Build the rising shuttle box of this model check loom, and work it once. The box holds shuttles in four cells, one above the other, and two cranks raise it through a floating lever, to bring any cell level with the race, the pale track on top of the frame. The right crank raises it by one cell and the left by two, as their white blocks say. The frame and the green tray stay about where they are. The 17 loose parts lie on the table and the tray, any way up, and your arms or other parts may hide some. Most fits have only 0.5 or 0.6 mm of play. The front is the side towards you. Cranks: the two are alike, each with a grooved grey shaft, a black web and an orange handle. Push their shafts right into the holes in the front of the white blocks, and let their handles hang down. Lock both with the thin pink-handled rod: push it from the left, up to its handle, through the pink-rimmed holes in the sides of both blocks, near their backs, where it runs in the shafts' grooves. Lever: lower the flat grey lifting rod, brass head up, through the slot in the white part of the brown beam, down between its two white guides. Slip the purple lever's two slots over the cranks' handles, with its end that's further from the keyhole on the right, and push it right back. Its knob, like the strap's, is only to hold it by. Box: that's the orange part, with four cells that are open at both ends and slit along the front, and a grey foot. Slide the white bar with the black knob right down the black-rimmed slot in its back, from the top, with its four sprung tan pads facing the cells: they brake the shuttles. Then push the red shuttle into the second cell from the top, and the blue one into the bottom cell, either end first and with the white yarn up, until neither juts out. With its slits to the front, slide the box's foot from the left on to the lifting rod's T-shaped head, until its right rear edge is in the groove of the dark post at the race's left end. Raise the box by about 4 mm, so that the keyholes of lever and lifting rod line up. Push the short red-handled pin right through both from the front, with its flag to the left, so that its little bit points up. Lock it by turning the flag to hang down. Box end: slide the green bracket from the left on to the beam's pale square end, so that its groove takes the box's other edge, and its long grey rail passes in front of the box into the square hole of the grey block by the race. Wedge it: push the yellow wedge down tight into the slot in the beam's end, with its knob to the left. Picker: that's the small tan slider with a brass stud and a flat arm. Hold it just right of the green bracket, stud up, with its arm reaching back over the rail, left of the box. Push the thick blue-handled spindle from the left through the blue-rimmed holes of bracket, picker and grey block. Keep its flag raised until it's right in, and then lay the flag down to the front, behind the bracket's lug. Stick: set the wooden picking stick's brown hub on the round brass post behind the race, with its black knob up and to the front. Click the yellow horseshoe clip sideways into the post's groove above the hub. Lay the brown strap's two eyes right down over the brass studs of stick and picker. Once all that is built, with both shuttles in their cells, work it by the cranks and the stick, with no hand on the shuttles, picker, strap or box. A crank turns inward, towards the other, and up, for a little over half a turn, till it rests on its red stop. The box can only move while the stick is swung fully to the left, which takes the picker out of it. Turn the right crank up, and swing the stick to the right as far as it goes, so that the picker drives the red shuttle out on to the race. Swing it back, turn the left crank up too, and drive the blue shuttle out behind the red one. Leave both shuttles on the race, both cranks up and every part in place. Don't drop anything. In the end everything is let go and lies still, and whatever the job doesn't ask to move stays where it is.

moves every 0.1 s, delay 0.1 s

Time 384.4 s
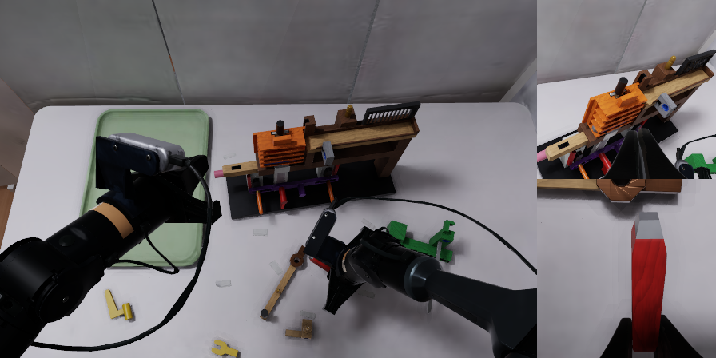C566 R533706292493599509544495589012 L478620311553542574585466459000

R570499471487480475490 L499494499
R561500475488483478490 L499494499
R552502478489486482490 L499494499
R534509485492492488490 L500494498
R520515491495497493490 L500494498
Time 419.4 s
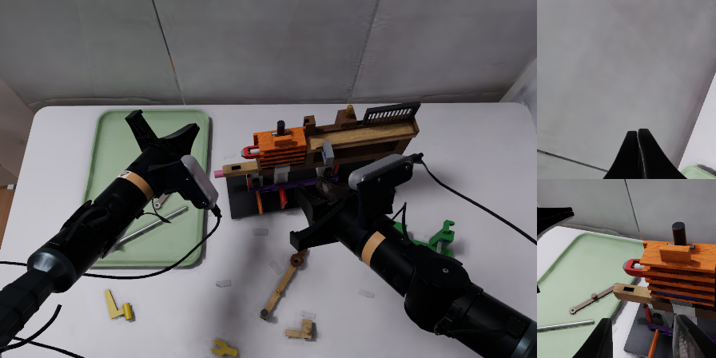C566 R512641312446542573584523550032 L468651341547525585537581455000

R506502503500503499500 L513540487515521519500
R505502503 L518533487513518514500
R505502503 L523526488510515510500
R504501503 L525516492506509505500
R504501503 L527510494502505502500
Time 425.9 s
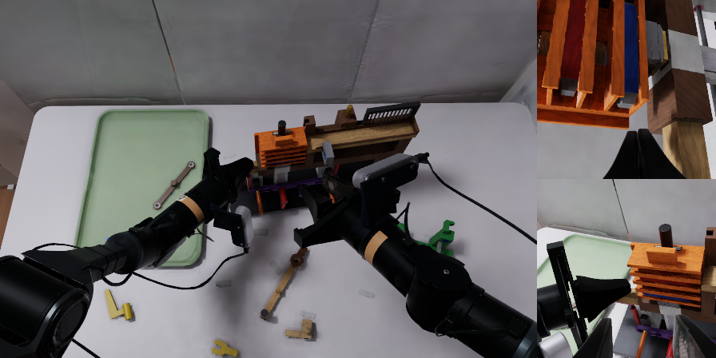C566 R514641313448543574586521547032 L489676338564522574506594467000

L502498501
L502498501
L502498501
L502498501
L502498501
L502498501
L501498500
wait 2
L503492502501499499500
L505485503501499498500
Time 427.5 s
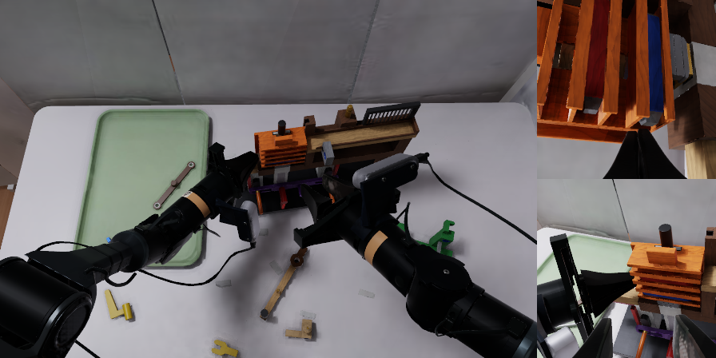C566 R514641313448543574586521547032 L492673340563520575508595469000

L508503498
L507502497
L505502497
L505502497
L505502497
L505502497
L505502497
L505502497
L505502497
L505502497
L505502497
L505502497
L504502497
L504502498
L504502498
L504502498
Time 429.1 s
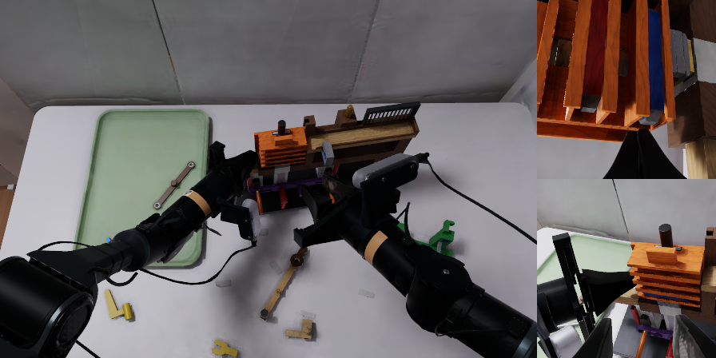C566 R514641313448543574586521547032 L492673340562520576508595468000

L504502498
L499503496
L494505494
L494507493
L494508493
L494507497
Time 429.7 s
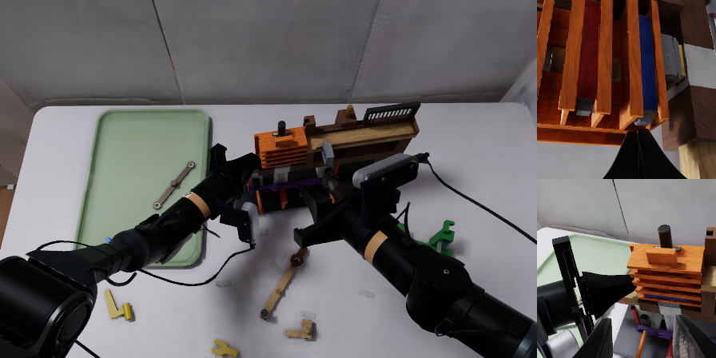C566 R514641313448543574586521547032 L492674339564520574506595469000

L495506499
L497506500
L500505501
L502505501
L504505501
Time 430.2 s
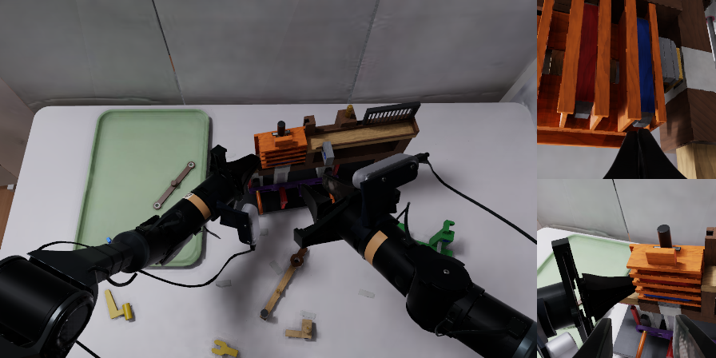C566 R514641313448543574586521547032 L493674339564520574507595469000

L503505500
L501503501
L499503501
L497503500
L498503500
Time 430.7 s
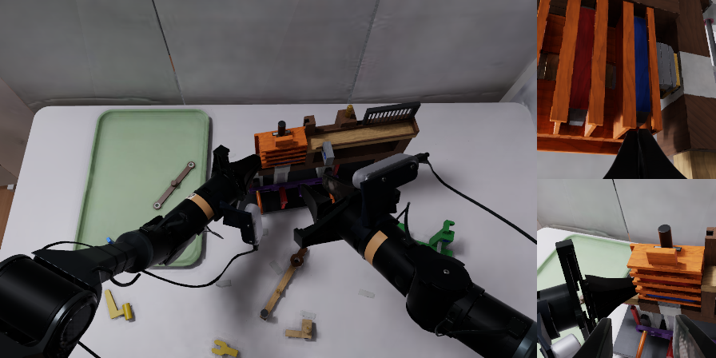C566 R514641313448543574586521547032 L493674339564520574506595469000

L498503500
L498503500
L498503500
L498503500
L498503500
L498503500
L498503500
L498503500
L498503500
L498503500
L498503500
L498503500
L498502500
L499502500
L499502500
R500508496497498500500 L484501501497496500500
R501516492494497500500 L469499501495493499500
R502523490492496501500 L448501512490484498500
R502527488491495502500 L433501524486475496500
R504525490493496504500 L428499528484471493500
R505522492494497505500 L427498526483470491500
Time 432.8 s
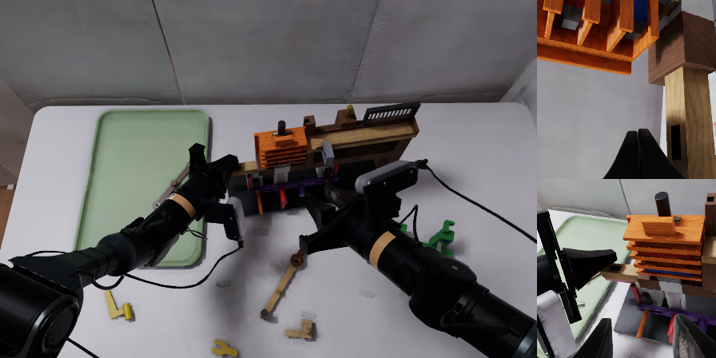C566 R516648310446549569584526547032 L479677341551530581512590459000

R510518497497500507512 L429498519482470489500
R513515501499502507512 L431497514482470488500
R521512506500504506506 L436495509483470486500
R514508504502505504500 L457492506490479489500
R517508506503508503500 L459492504491480488500
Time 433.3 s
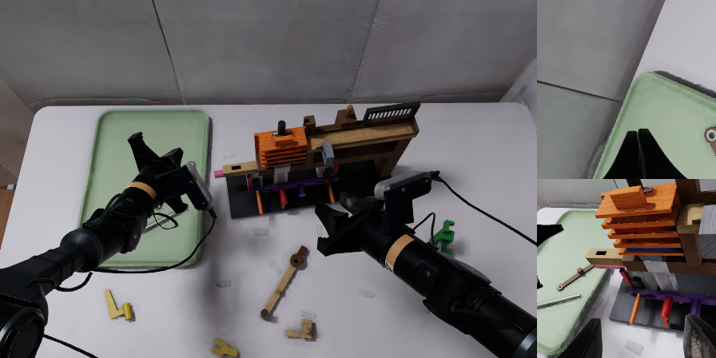C566 R522655311445548569584534543044 L453680346521549585542574447000

R523509507503510502500 L457492500489478485500
R523509507503511500500 L467490501493483488500
R532512510503515499500 L464491498492481486500
R545518511502520496500 L464491495490479483500
R559524511501524493500 L462490491487475479500
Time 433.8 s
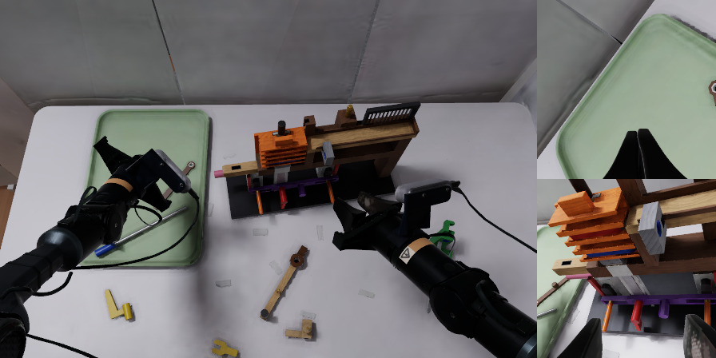C566 R531659314454546576588535532044 L440681344510560580565557449000

R570531505498526489500 L465489488487474477500
R576536499495527486500 L470488485487475476500
R577541489490526484500 L478486484488476474500
R576543481487526483500 L482484483489477473500
R570544473484523484500 L489480483490479471500
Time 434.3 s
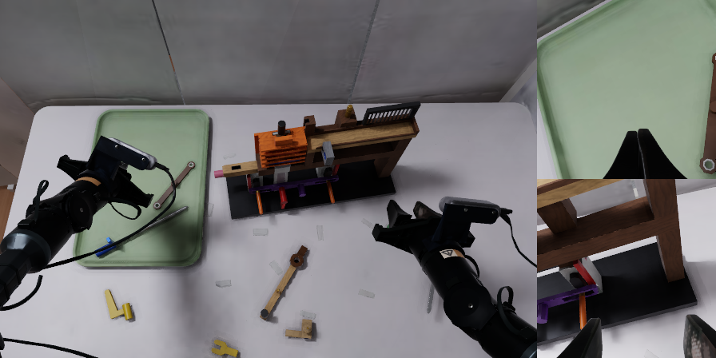C566 R558671315490555583598521498044 L430680337506574567592523467000

R565544468483521485500 L494477483491480470500
R551539471485516488500 L500472484492482469500
R539535477487512490500 L503469485492483468500
R523530488491507494500 L508463486493485467500
R513527495494503497500 L511458486495487466500
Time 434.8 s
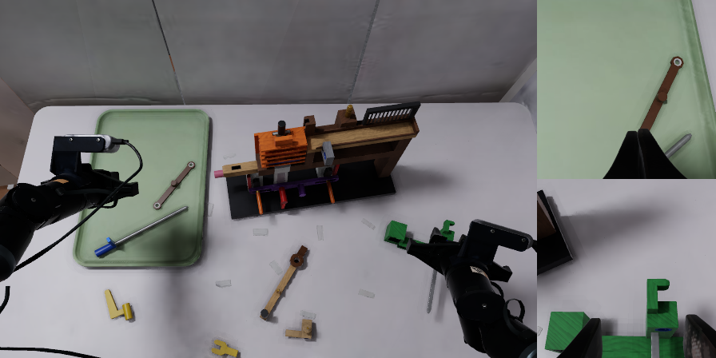C566 R579686307519568571596503472044 L430673330522578559597479491000

R507518498497501498500 L515451486496489465500
R504510498 L517446486497491465500
R503507496 L519438485499494464500
R503506495 L520432483500496464500
R503506495 L518432482502499467500
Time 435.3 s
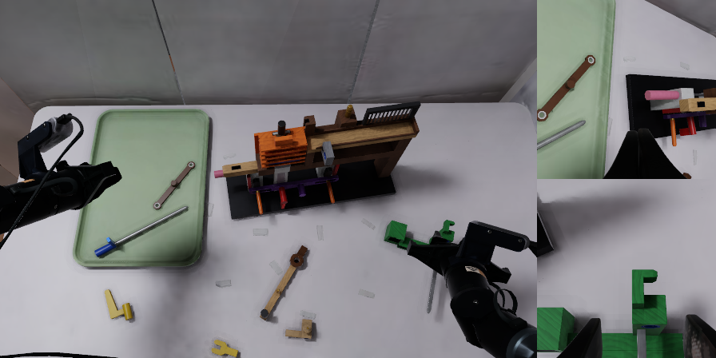C566 R581690307520570569596501471044 L437655324550564558576435507000

R503506495 L516434483503500471500
R503506495 L509455488503500482500
R503506495 L503473494503500491500
R503506495 L499486498503499497500
R503506495 L497490500503499499500
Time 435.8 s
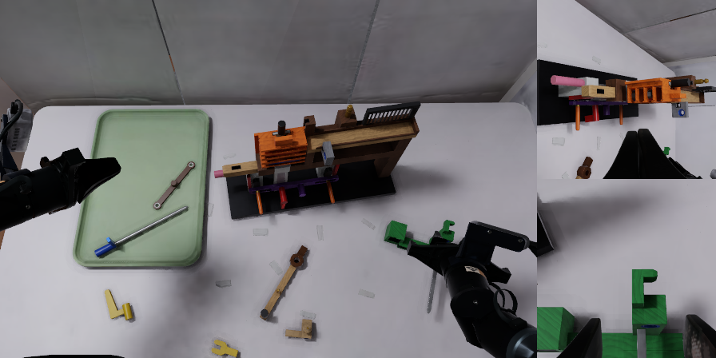C566 R581690307520570569596501471044 L442638319566546559553416506000

R503506495 L497491500
R503505497 L497491499
R502502499 L497491499
L497491499
L497491499
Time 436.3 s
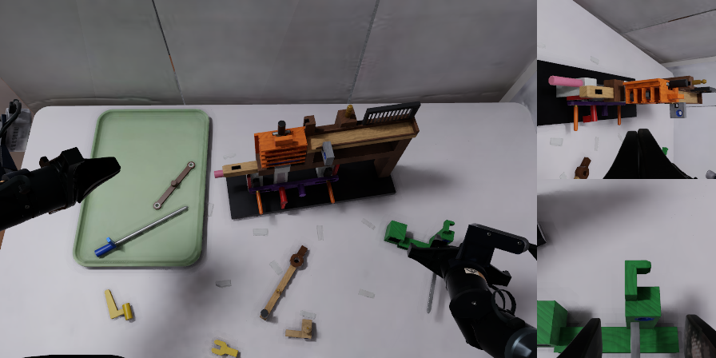C566 R582691306521571568596499471044 L442638319566546559553415506000

L497491500
L498493500
L499495500
L499496500
L499497500
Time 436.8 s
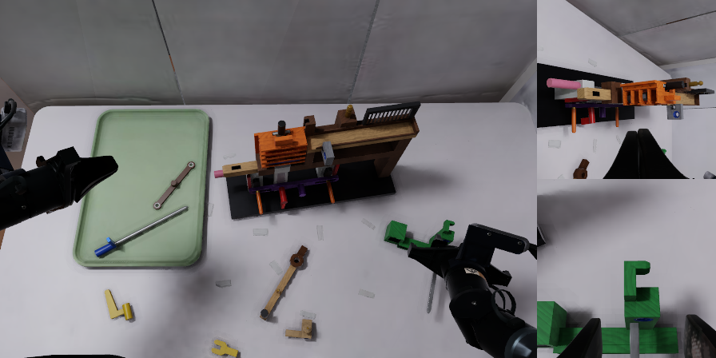C566 R582691306522570568596499471044 L441637319566545560552415506000

L499497500
L499497500
L499497500
L499497500
L499497500
L500497500
L500498500
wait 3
R502510504
R505519509501501500500
R505524513
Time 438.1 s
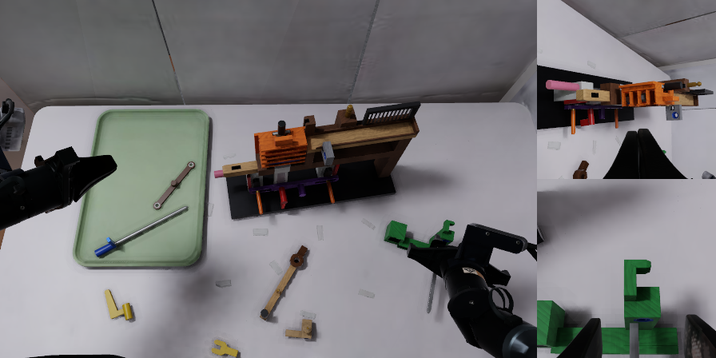C566 R582693306522571567596498471044 L441636319566544561553415505000

R505525515
R504521513
R504516512
R503510510
R503506509
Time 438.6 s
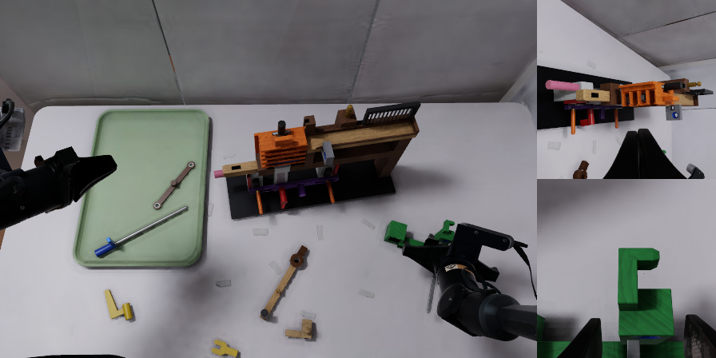C566 R583704310522571566596498471044 L441636319566544561553415505000

R502501508
R502498507
R502496506
R502496505
R502497505
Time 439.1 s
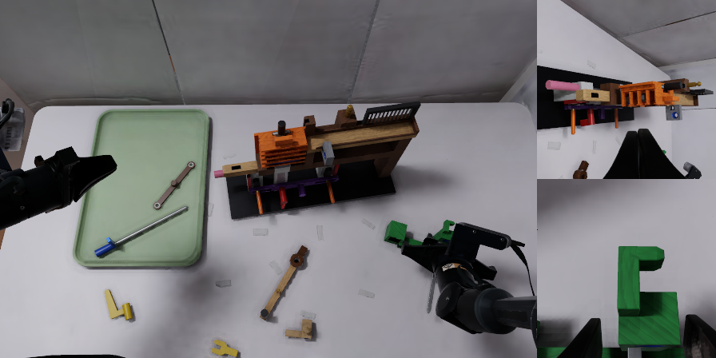C566 R584705311522571567596498471044 L441636319566544561553415505000

R502497505
R502496505
R502496505
R502497505
R502497505
R502496505
R502496505
R502496505
R502495507
R502494509503501501500
R502494508503501501500
R502495506
R501497504501501500500
R501498502
R501498502
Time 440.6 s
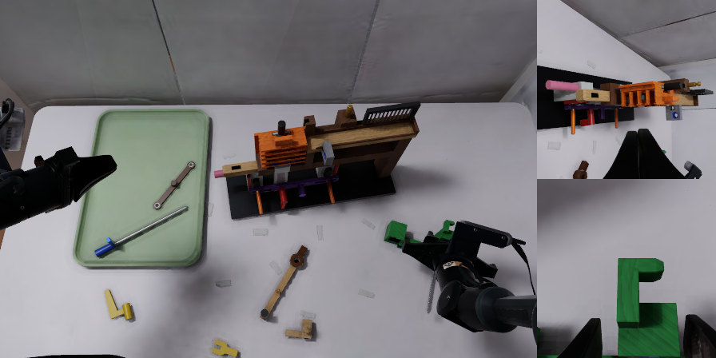C566 R584705312522571567596498471044 L441636319566544561553415505000

R501498502
R501498502
R502498502
R502498502
R502498502
R501498502
R501498502
R501498502
R501498502
R501498502
R501498502
R501498502
R501498502501501501460
R501498502501501500460
R500498502500500500471
R500498502500500500478
R500498502501500500478
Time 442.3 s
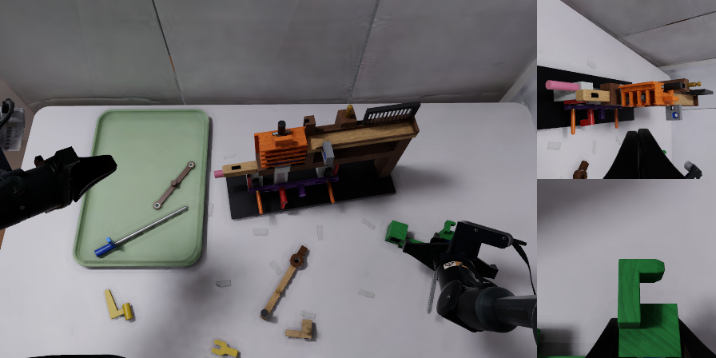C566 R584705312522571567595498470023 L441636319566544561553415505000

R500498502501500500478
R499486504
R499474506502500499490
R485466509503490495490
R471464511503480491490
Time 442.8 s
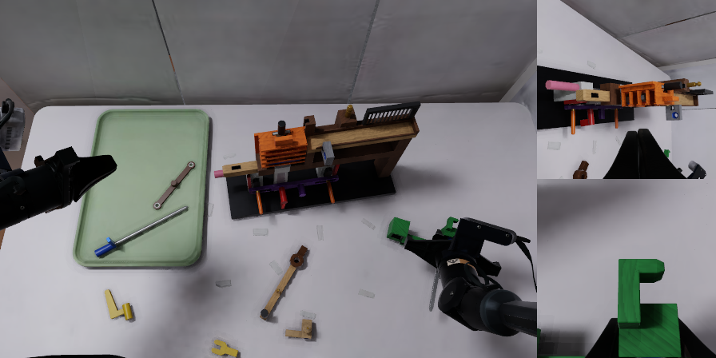C566 R584700313523569568595498470023 L441636319566544561553415505000

R460470511504472486490
R455475511505468483490
R452478509507468483490
R450477509510467482490
R448475508512467483490
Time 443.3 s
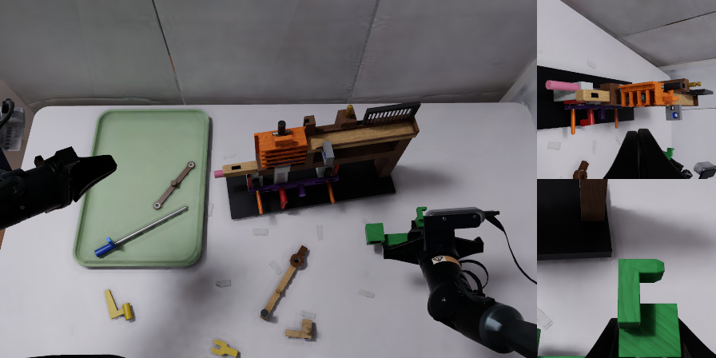C566 R567691315506563577598480508023 L441636319566544561553415505000

R447474506513468483490
R446473505514468483490
R445472505516469482490
R445470507517469482490
R444470507518470482490
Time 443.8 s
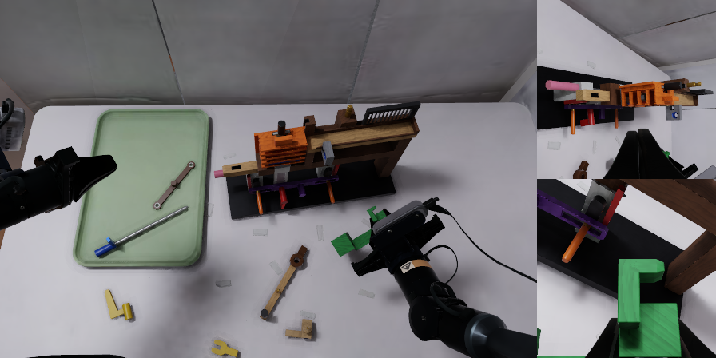C566 R546684316482551584578455544023 L441636319566544561553415505000

R445473506518471481490
R445474506519471481490
R445475505520472481490
R445474504521473481490
R445474501522473481490
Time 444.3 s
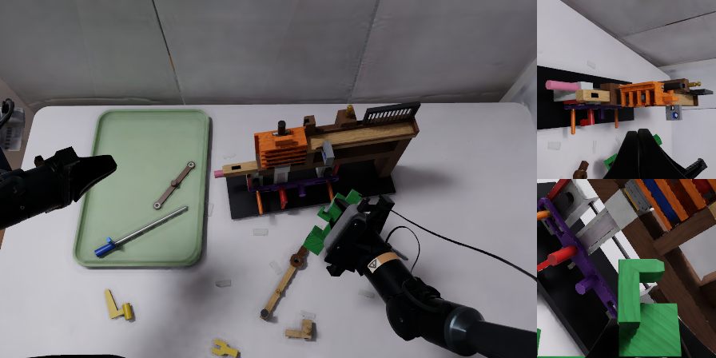C566 R524676317459539582542428555023 L441636319566544561553415505000

R446474499523474482490
R445475497525475483490
R443475496526475483490
R437474497527476485490
R432472498528476487490
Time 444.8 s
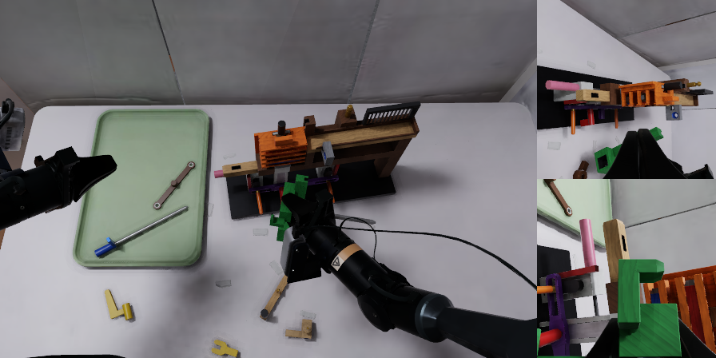C566 R502669315438528573503408538023 L441636319566544561553415505000

R426474506526480494490
R422476514523484500490
R423482520519489506490
R426486522515491509490
R454489526512494508490
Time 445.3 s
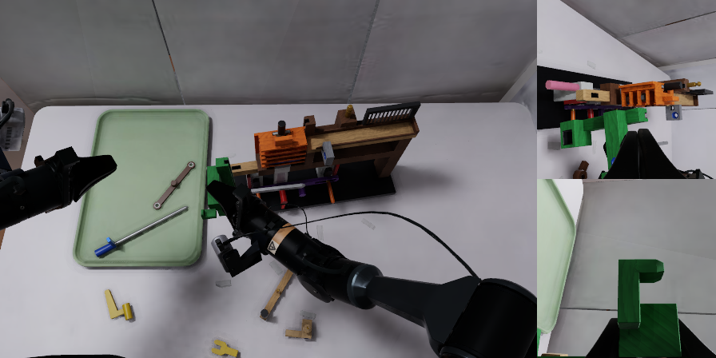C566 R471664320422512562492401509023 L441636319566544561553415505000

R480490528509495507490
R502489524506497505490
R515489523503499504490
R513488515502500503490
R506488508502500503490
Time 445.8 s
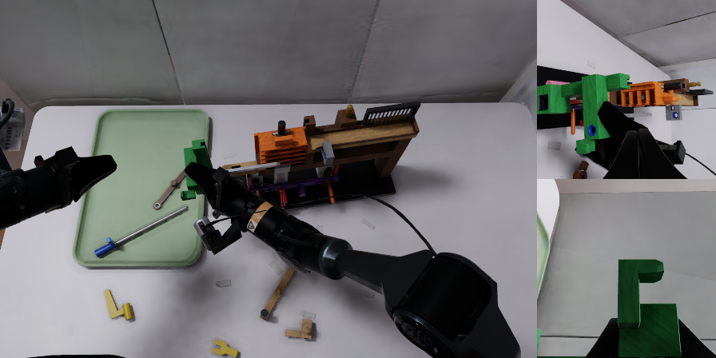C566 R464666329419504558496400501023 L441636319566544561553415505000

R502488504502500503490
R500488501502499503490
R500488501502499503490
R500488501502500503490
R501488502502500502490
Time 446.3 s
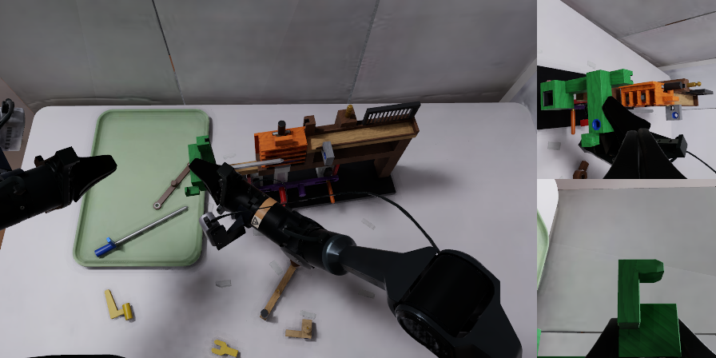C566 R465665330419503558497400501023 L441636319566544561553415505000

R501489502502500502490
R501489502502500502490
R501489502502500502490
R501489502502500502490
R501489502502500502490
R501489502
R503486502502500503490
R504484502503499503490
R506484502503499503490
R508486504503500503490
R507489503
R505493502
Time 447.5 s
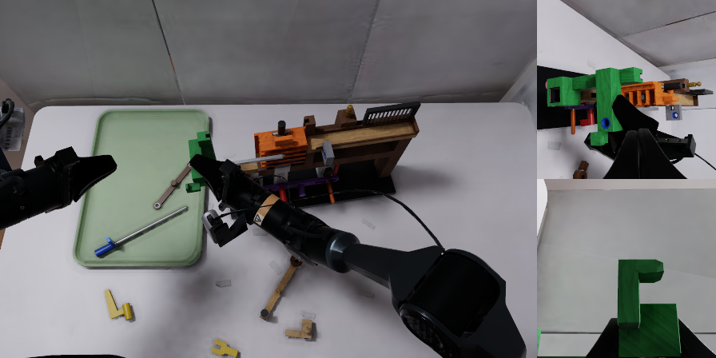C566 R466662331418500558499400498023 L441636319566544561553415505000

R502498500500500500490
R501502499
R501502499
hold
hold
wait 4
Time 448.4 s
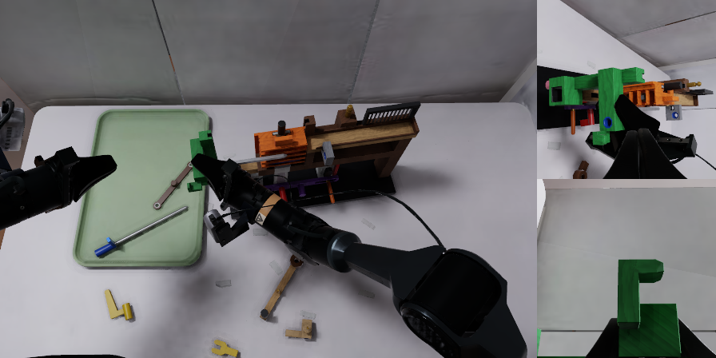C566 R467662331418500558499400498023 L441636319566544561553415505000

R503500501
R505500501
R504500501
R503499501
R501497501
R501497500
R501497500
R501497501
R501497501
R501497501
R501497501
R500497500
R500497500
R500497500
R500497500
R494497500
R488496499
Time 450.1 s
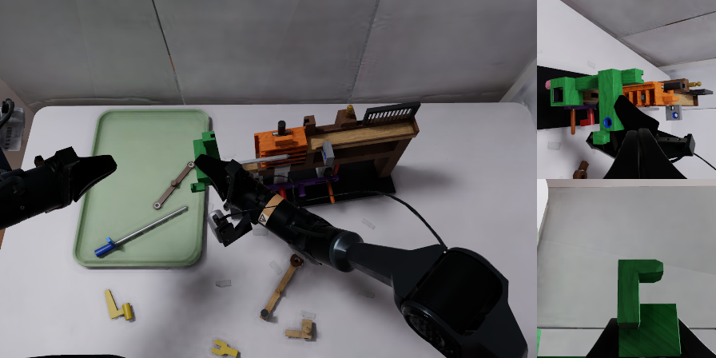C566 R468663331418500558499400498023 L441636319566544561553415505000

R489496500
R492500499
R498505500
R503506501
R506506502
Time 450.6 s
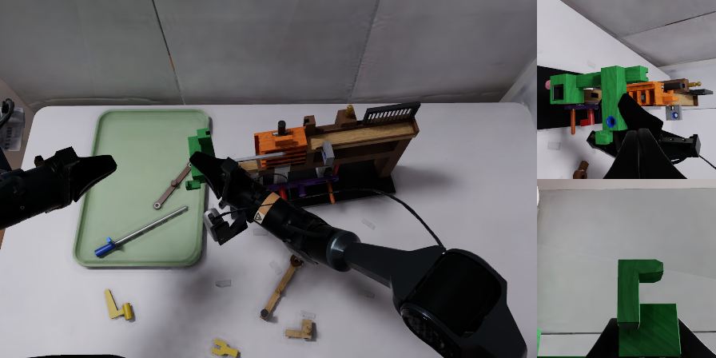C566 R466661331418498557501400497023 L441636319566544561553415505000

R508506501
R506504501
R503500501
R501499500
hold
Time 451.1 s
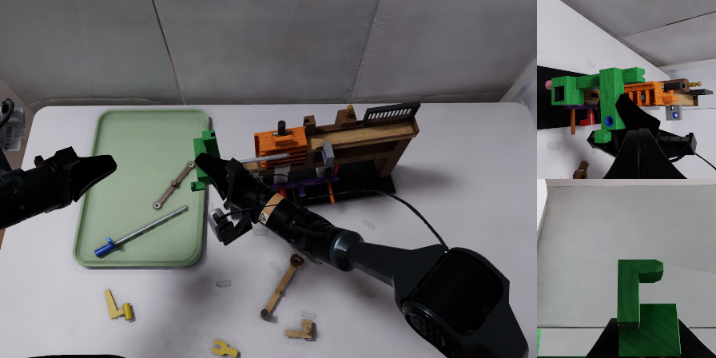C566 R468663331418500558499400498023 L441636319566544561553415505000

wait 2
R503499500
R505498500
R506499501
R506499501
R506500501
R506500501
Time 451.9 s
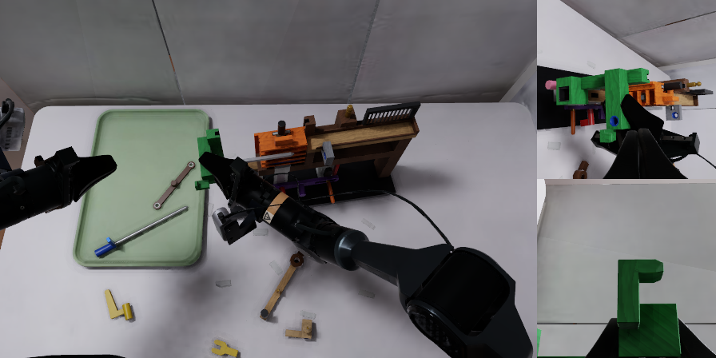C566 R470662331418500558499400498023 L441636319566544561553415505000

R504499500
R503499500
hold
hold
hold
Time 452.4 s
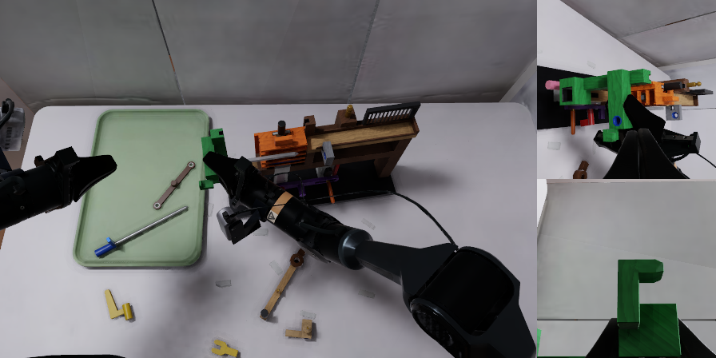C566 R472662332418500558499400498023 L441636319566544561553415505000

hold
R502499501500500499506
R505500502
R507500502
R509500503
R511500503
R512500503
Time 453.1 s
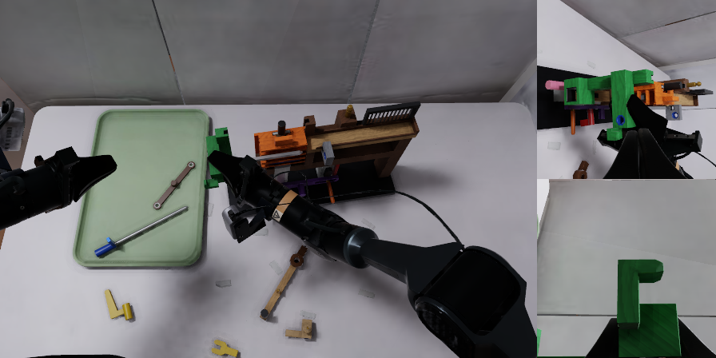C566 R474662332418501558498400499023 L441636319566544561553415505000

R509500502
R508500502
R508500502
R508500502
R509500502
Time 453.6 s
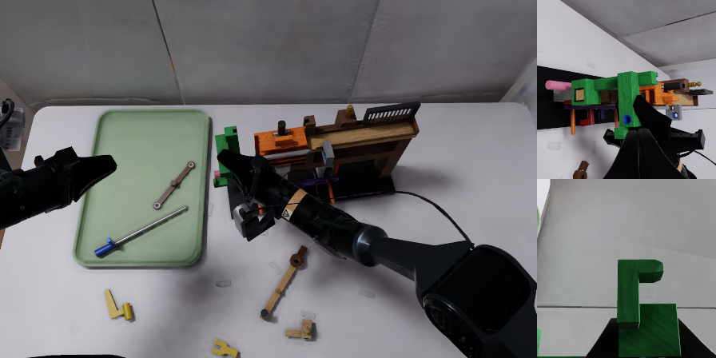C566 R478662333418501557498400499023 L441636319566544561553415505000

R509500501
R508500501
R505500501
R502500500
hold
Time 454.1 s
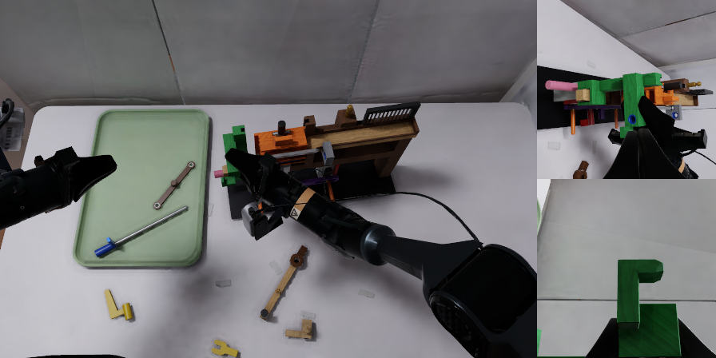C566 R481662333418500558498400499023 L441636319566544561553415505000

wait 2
R503500501
R505500502
R508500502
R510500503
R511500502
R510500502
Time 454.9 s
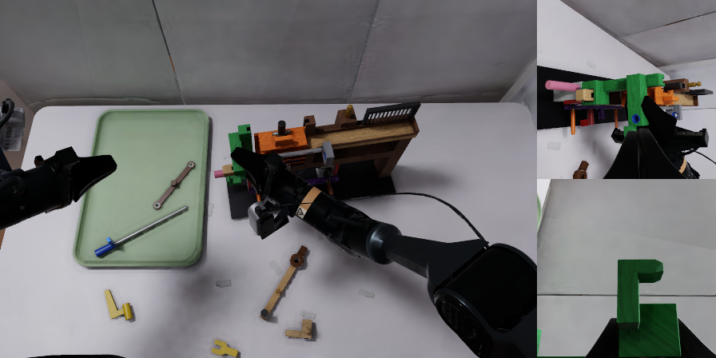C566 R483662334418500557499400499023 L441636319566544561553415505000

R509500502
R509500502
R506500502
R504500502
R504500502
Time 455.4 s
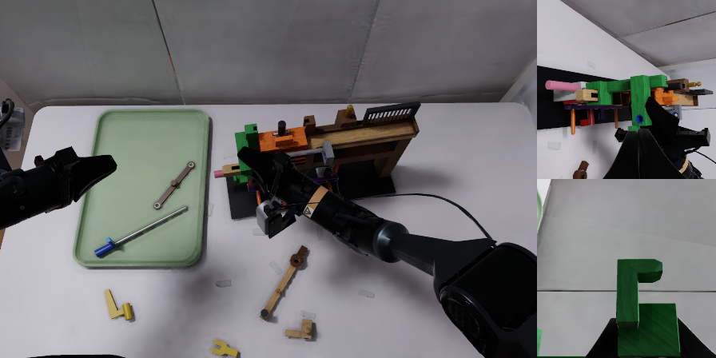C566 R486662334418500557499400499023 L441636319566544561553415505000

R503500501
R500499500
R501499500
R500500500
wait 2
R501500500500501499523 L505517495496504505500
R501500500500501499523 L509535490492508509500
R512501492500501499513 L515551480488514515540
R524506484 L519562472485519520540
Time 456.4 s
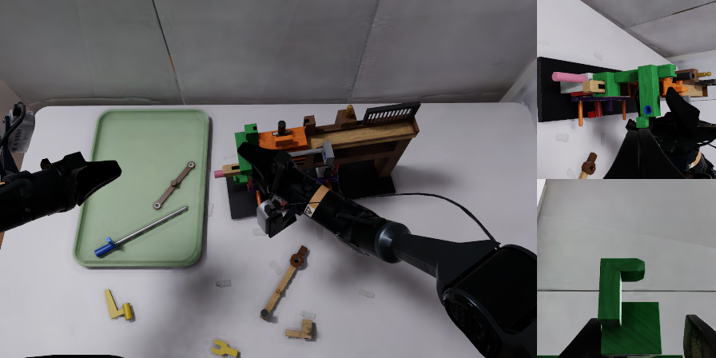C566 R486660333418499557500400498044 L443640317567550555557418505006

R534501486491505502500 L517565466485522522540
R537493493482510505500 L513564464486522523520
R533485497475512510500 L507562462487523524506
R530484501470514512500 L503560461489524524500
R529488500468514514500 L497556461490525524500
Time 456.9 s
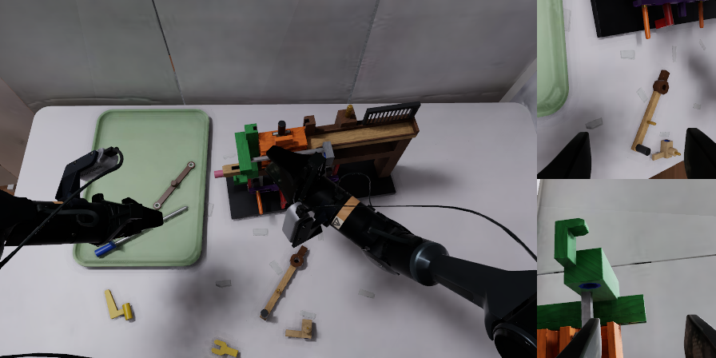C566 R500652329425503566510402516045 L451665302559579519580441494051

R529492498468514516500 L493553462491526524500
R528495493468514517500 L489548464492527524500
R527496490468513518500 L486545465493527524500
R525498486468512519500 L482540468494528523500
R523500483469512519500 L480538470495529523500
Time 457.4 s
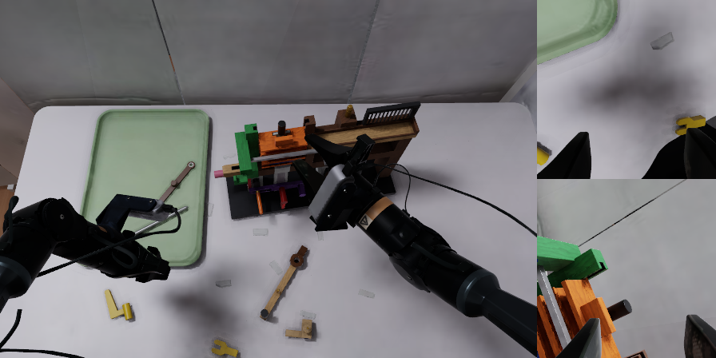C566 R511644327436513576536418544045 L450681288536593493588463470051

R521503479469511520500 L477533475496529522500
R520504477469510520500 L476530478496530522500
R519506474469510521500 L475526482497530521500
R517507472470509521500 L475524485498529520500
R515509468470508521500 L477520490499527517500
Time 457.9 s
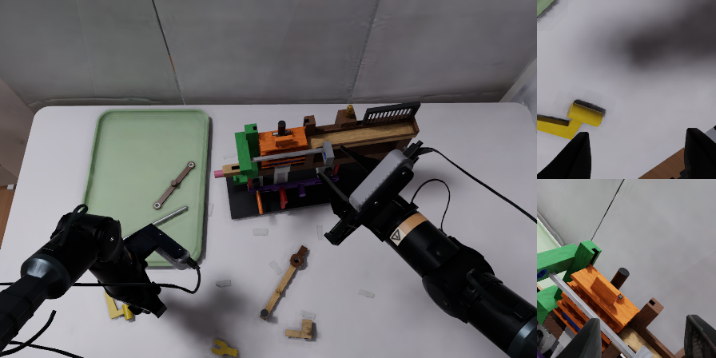C566 R521639319443524579565454561045 L442693279503598480576485437051

R513510466469507521500 L479517493499526516500
R511511465470506521500 L481514496499524514500
R509511464471506520500 L482513497499522513500
R506512465473504517500 L484512499499521512500
R504512467476503515500 L485512500499521511500
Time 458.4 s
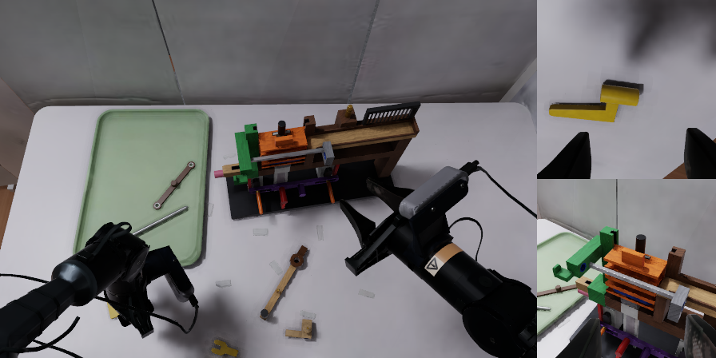C566 R528637306443534575579500561045 L435698277478596483553497415051

R501512478483502509500 L487516499499517509500
R499512488489500503500 L489520498499513507500
R498511495494499499500 L492516498500508504500
R497510497496498498500 L495510498500504502500
R497509498497498497500 L497505498
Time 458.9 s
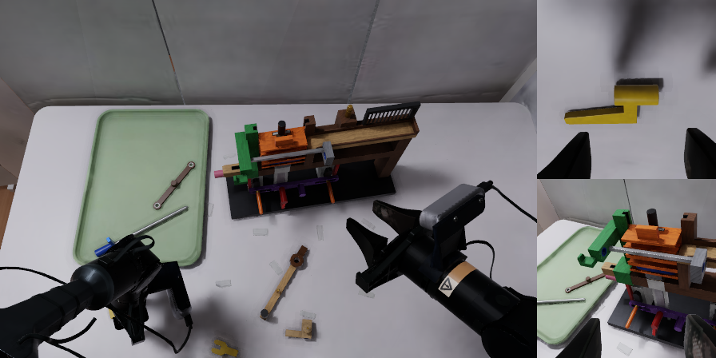C566 R530638300441538571580519556045 L432703277467594487536500407051

R497509498497498497500 L497504497
R498509498497499497500 L497504497
R498509498497499497500 L497504497
R498509498497499497500 L497504497
R498509498497498497500 L497504497
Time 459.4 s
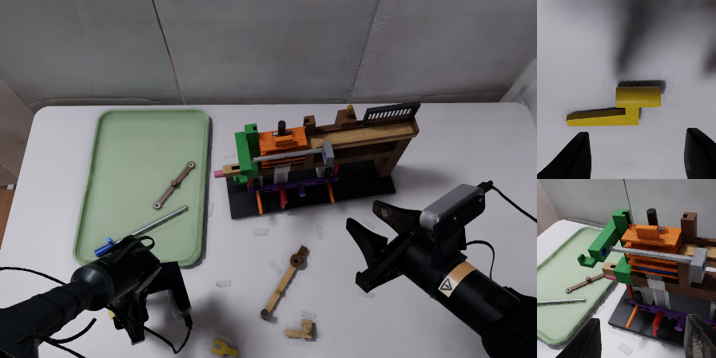C566 R530638300441538571581520556045 L432703277467594488536500407051

R497508498497498497500 L497504497
R497508498498498497500 L497503497
R497508498497498497500 L498502499
R498508498497498497500
R498508498497498497500
